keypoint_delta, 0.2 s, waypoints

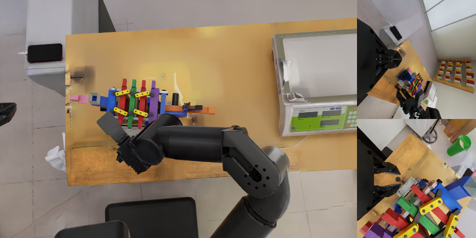R -158 1025 129, -17 96 20, 75 0 66, 33. L -454 814 204, 54 58 61, 75 0 -66, 0. Camera 1113, 0 98 21, 100 0 0

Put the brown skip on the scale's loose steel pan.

R499505501495499497502500503 L500500500500500500500500500
